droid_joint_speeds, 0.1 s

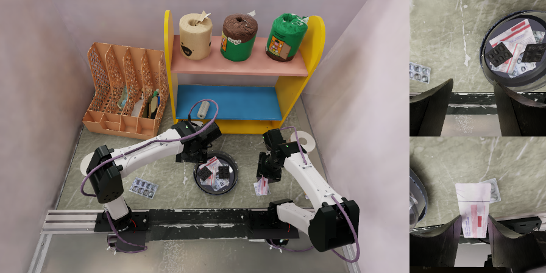R joints 12 63 44 -63 2 25, 148 -264 83, 15 -1 -99, -24 -97 -3, 39. L joints -58 98 87 -67 -18 -53, 203 35 148, 37 1 -93, -5 -100 -3, 62. Camera -175 24 944, 52 -5 -85, -2 -100 4

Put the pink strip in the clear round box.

[0.27, 0.08, 0.09, -0.04, 0.06, 0.41, 0.69, 0.29, -0.35, -0.24, -0.07, 0.12, 0.33, 0.31]
